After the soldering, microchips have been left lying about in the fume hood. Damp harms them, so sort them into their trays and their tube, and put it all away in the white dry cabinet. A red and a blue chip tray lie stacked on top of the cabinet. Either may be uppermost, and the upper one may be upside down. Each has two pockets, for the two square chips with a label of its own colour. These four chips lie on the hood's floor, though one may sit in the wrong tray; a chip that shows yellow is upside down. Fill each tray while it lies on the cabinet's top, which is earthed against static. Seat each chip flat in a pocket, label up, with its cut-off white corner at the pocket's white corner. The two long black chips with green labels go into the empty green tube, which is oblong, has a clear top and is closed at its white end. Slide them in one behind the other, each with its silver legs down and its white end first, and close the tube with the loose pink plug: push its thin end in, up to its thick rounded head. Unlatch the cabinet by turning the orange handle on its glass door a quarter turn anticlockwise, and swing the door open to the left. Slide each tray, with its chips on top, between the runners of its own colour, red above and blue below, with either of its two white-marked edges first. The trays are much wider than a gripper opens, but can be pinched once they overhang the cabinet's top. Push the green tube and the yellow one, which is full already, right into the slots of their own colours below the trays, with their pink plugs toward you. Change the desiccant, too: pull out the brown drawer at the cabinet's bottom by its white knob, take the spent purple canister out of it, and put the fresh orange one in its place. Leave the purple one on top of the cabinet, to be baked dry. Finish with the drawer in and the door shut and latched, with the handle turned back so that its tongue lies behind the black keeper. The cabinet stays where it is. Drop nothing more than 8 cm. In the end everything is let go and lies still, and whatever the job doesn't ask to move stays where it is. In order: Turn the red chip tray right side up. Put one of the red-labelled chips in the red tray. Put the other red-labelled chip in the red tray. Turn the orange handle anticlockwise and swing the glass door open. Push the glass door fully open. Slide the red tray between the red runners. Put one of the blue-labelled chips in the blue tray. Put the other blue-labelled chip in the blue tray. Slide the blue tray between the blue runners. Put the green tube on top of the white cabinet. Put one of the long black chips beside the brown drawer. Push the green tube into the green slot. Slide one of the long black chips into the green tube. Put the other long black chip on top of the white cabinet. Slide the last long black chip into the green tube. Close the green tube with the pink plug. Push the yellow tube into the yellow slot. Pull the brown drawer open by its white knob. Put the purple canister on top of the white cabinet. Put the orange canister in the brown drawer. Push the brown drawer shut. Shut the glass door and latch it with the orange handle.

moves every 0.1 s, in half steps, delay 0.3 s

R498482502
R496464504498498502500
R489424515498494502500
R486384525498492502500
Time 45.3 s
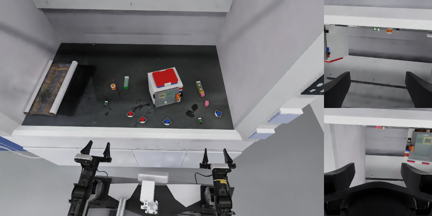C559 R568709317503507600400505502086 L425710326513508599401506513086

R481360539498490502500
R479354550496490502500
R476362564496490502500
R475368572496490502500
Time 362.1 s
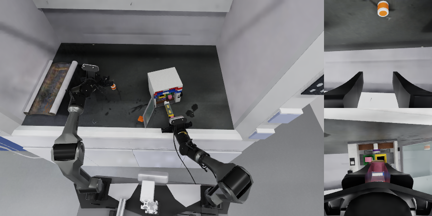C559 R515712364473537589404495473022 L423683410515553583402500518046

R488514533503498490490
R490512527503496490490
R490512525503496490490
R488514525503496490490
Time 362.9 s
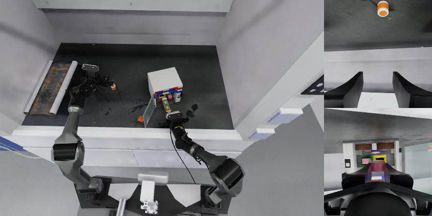C559 R512713371474537589404495474022 L423683410515553583402500518046

R493514511501496492490
R493512511501496492490
R493512511501496492490
R493510509503496492490
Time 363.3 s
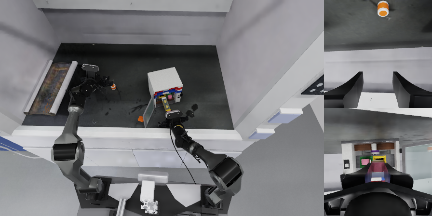C559 R512713372474537589404496473022 L423683410515553583402500518046

R496504504504498494490
hold
R500494502
R500494502
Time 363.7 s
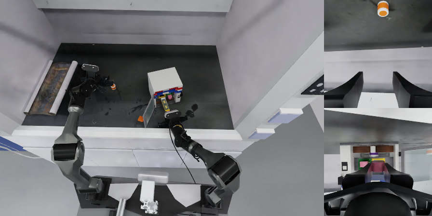C559 R511716373473539588404499471022 L423683410515553583402500518046

hold
hold
hold
hold
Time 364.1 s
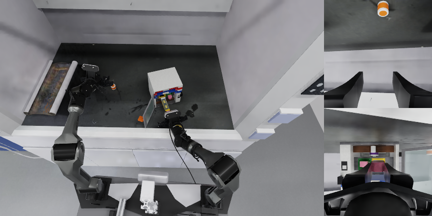C559 R511715373474538589404500472022 L423683410515553583402500518046

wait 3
R500500504
R499500508
R497500510502500502490
R497500512
R501498508
R502496506
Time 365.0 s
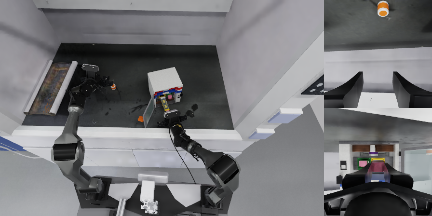C559 R510715374474537589404500472022 L423683410515553583402500518046

R504496504
R504496504
R504496504
R504496504
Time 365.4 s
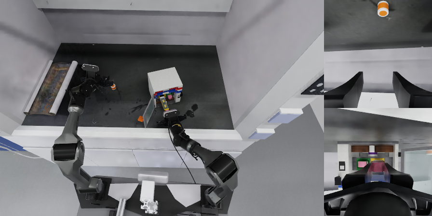C559 R510716374473537589404500471022 L423683410515553583402500518046

R502496502
hold
hold
hold
R500498502
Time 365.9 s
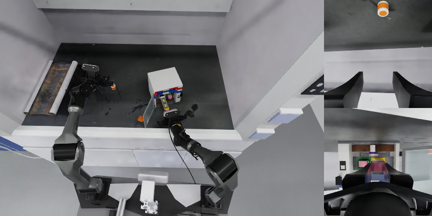C559 R510715375473536589404500472022 L423683410515553583402500518046

R498498506
R497498510
R495502514
R495506510
R495506512
R495502512
R495500514
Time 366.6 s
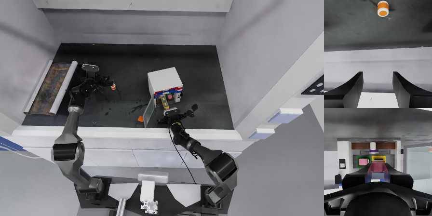C559 R510714377474536590404499472022 L423683410515553583402500518046

R495500514
R495500514
R495500512
R495498512
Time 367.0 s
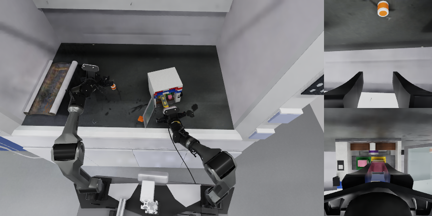C559 R509715379474536589404499472022 L423683410515553583402500518046

R495498514
R495498512
R495498512
R495498514
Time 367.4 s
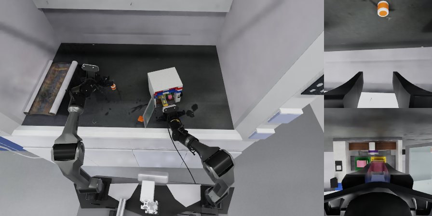C559 R508715382473536589404498472022 L423683410515553583402500518046

R497496512
R497496512
R497496514
R497496512
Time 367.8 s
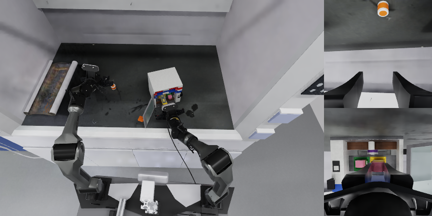C559 R508715384473536589404499472022 L423683410515553583402500518046

R497496512
R495494512
R497494512
R497494512
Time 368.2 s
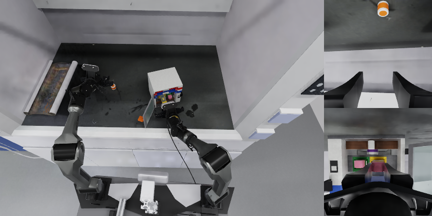C559 R507715386473536589404499471022 L423683410515553583402500518046

R497494514
R497494512
R495492512
R495492512
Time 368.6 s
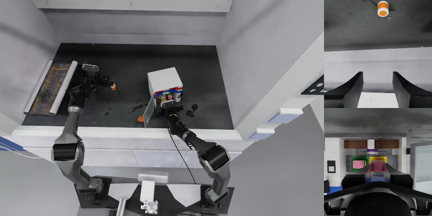C559 R506714389473536589404500471022 L423683410515553583402500518046

R497492510
R497492510502500502490
R495492512
R495490510
